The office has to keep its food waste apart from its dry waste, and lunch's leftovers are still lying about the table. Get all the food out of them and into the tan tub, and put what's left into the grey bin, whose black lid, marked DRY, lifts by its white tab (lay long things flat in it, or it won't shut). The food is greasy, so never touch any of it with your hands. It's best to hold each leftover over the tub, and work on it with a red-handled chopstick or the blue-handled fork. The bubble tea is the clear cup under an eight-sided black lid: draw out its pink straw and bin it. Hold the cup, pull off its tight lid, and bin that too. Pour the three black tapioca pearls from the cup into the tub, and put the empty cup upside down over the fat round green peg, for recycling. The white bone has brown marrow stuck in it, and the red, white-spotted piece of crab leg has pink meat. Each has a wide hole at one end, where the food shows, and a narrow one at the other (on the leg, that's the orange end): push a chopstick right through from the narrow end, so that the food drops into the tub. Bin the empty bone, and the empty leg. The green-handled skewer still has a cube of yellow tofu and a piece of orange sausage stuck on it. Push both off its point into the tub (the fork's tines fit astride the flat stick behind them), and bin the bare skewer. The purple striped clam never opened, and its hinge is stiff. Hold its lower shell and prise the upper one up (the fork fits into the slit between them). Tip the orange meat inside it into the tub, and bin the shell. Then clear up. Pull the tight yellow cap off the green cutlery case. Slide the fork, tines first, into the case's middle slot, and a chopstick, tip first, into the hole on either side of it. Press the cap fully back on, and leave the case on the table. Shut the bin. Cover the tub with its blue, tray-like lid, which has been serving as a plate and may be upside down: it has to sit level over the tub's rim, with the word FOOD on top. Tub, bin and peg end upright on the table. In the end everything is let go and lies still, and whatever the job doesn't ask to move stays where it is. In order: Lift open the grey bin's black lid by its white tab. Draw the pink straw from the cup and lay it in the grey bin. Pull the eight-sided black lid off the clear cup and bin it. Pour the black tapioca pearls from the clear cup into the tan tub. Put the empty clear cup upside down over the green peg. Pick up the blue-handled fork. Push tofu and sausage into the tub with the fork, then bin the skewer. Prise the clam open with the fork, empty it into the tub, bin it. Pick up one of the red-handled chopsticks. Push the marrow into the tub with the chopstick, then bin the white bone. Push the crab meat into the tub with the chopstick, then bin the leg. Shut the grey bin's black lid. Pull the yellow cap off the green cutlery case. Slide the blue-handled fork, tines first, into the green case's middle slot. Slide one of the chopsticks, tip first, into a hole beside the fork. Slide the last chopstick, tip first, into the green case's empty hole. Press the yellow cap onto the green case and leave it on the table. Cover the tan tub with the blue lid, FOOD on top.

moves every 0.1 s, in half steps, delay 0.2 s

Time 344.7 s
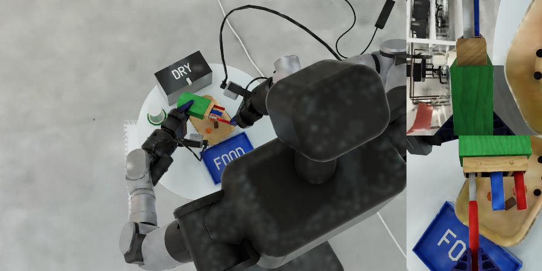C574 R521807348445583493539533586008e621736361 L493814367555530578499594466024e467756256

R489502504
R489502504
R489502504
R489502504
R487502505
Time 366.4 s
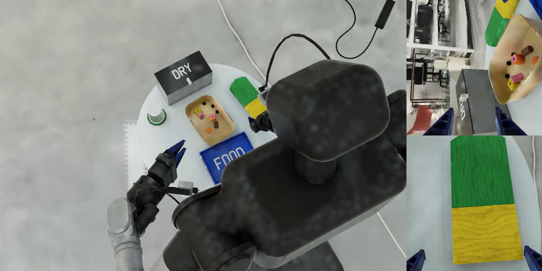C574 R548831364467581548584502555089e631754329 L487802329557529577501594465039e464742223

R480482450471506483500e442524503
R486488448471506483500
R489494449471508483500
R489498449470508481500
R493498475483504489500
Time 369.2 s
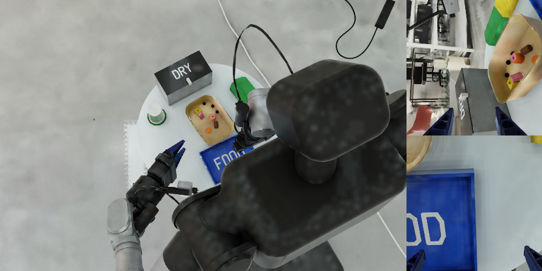C574 R543833336500600500590500543089e604757340 L486802330557529577500593465039e464742223

R503508501500500500460
R503510501500500500467
R502510499500498500479e499492515
R504510499500498500491e498492518
R501510504
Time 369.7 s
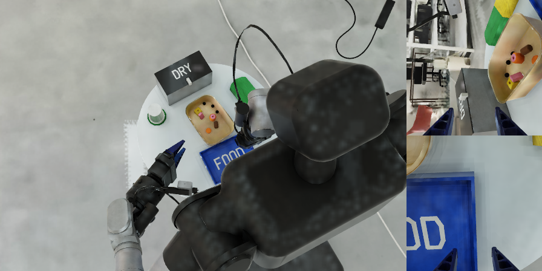C574 R543835336499600499590501543025e604757340 L486802330557529577500593465039e464742223

R501514502
R500514500
R499514498
R499514498
R501516497
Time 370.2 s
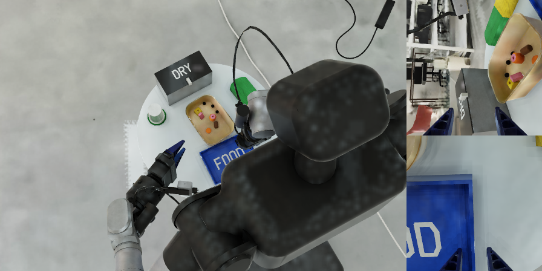C574 R543838337499600500590501544024e604756342 L486802330557529577500593465039e464742223

R501516497
R501510497e496498506
R501504497e496496508
hold
hold
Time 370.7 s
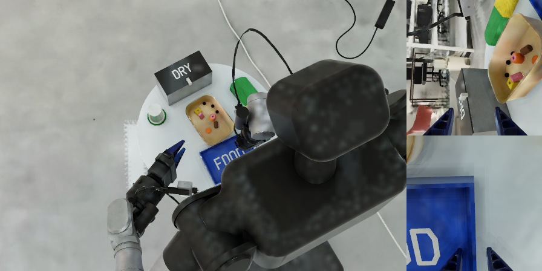C574 R543840336499600500590501544024e604757342 L486802330557529577500593465039e464742223

hold
hold
R500500500500500500476
R500500500500500500476
R500500500500500500489
hold
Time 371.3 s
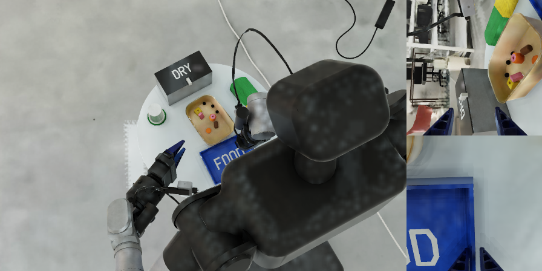C574 R543840336499600500590501544003e604756343 L486802330557529577500593465039e464742223

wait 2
R500472500
R499446498
R494436494503508503498
R493438486504516505498
R492446477503524509498
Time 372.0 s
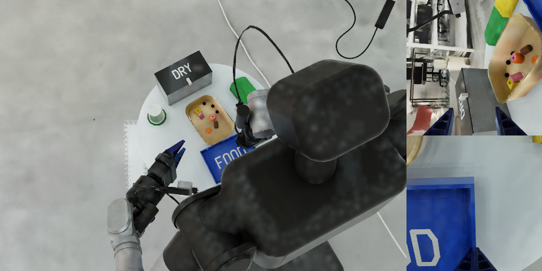C574 R543832336500600501591500541003e605756343 L486802330557529577500593465039e464742223

R491454474506530511498e514500497
R487466481505532509498e504500501
R478472493505530509498
R472482505505534507498
R469490509503534503498
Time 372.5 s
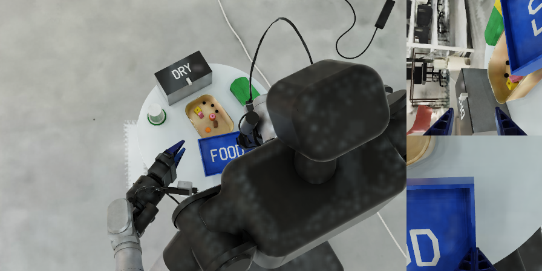C574 R540821332493600507599506515003e606756343 L486802330557529577500593465039e464742223

R469498519503536501498e470498506
R466502524501536502498e471494514
R464504530501534502498
R464504525498536501498
R466504524498536501498
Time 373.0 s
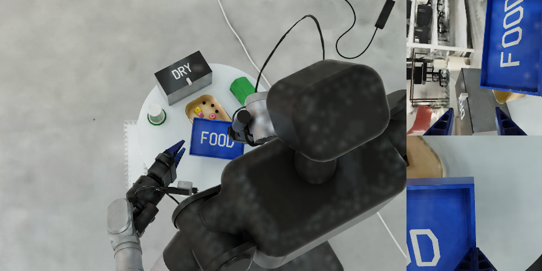C574 R532821337494599510598508483003e599756342 L486802330557529577500593465039e464742223

R470502523497536499498e468488517
R475502519497536499498e471484525
R473498520497534499498
R477498508494534500498
R479494507494534500498
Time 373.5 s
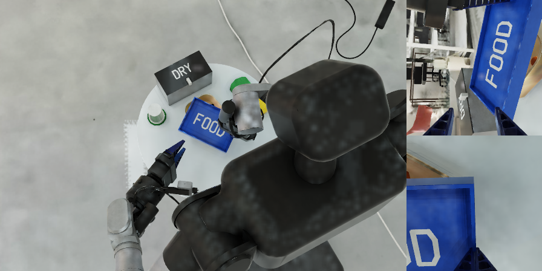C574 R524822342498600509587506452003e592755344 L486802330557529577500593465039e464742223

R484494503494536500498e482488517
R485494499494536500498e484484522
R485492505496532499498
R484494497494532500498
R489500498494524500498
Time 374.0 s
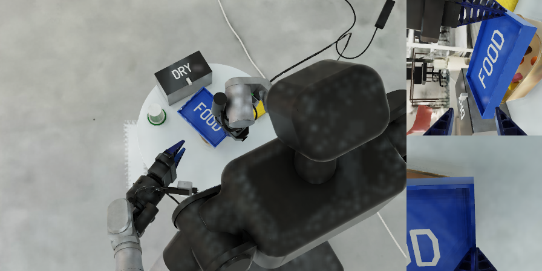C574 R520820342500600504567503426003e588754345 L486802330557529577500593465039e464742223

R494510496496518499498e498488520
R497514497498510501498e502482529
R499512504
R501512502
R500512500
